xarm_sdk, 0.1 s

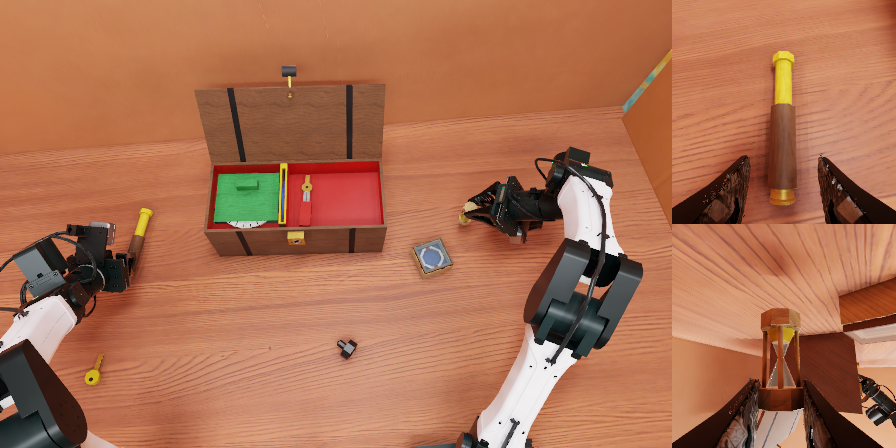R 458 -343 95, 35 68 -64, -90 44 -1, 26. L 433 382 65, 69 -13 -72, -18 -98 0, 50. Camera 62 -36 909, 43 -3 -90, -9 -100 -1
right.set_servo_cartesian([458.4, -343.1, 94.8, -178.7, 50.1, -115.1])
right.set_gripper_position(226)
left.set_servo_cartesian([433.0, 382.1, 65.0, 179.8, -44.4, -10.1])
left.set_gripper_position(438)

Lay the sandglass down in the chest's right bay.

right.set_servo_cartesian([467.1, -327.8, 131.1, -167.5, 43.6, -100.6])
right.set_gripper_position(183)
left.set_servo_cartesian([433.0, 382.0, 65.0, 179.7, -44.3, -10.1])
left.set_gripper_position(442)
